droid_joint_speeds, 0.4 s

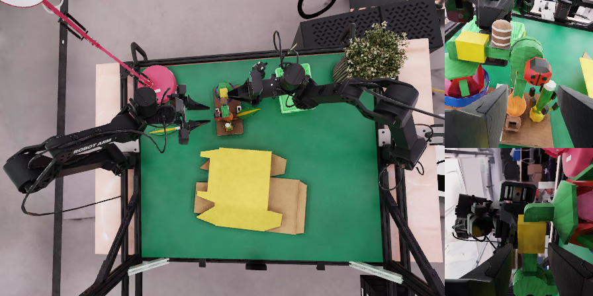R joints -32 131 63 70 -39 92, 195 57 134, -12 99 2, -2 2 -100, 28. L joints 40 78 21 31 36 7, 137 138 136, 2 -94 -34, -98 -8 16, 39. Camera 0 1 854, 4 12 -99, -2 -99 -12

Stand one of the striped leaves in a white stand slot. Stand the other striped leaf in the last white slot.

[-0.15, -0.40, -0.31, -0.11, -0.13, -0.14, 0.64, 0.03, -0.07, 0.04, -0.28, -0.10, -0.48, 0.49]
